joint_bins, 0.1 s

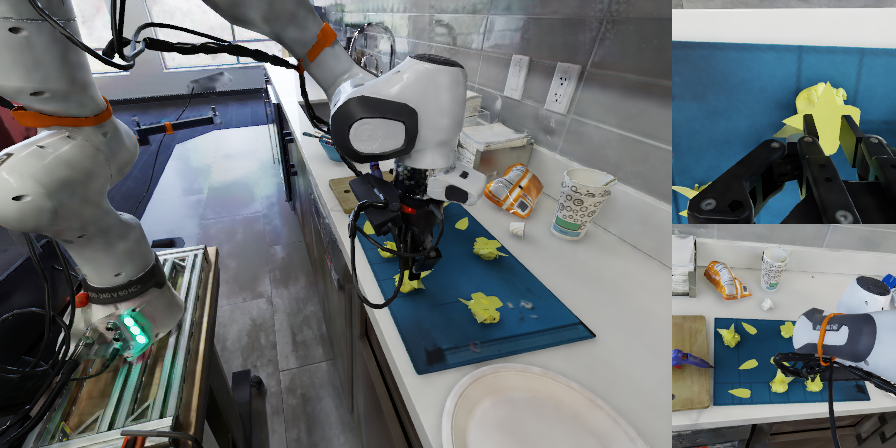R joints -12 8 -2 -132 0 142 -14, 509 -121 48, 0 0 -100, 2 100 0, 24. Camera 289 -535 451, 17 82 -55, 97 -22 -4

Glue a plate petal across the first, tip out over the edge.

128 128 128 128 128 128 128 18
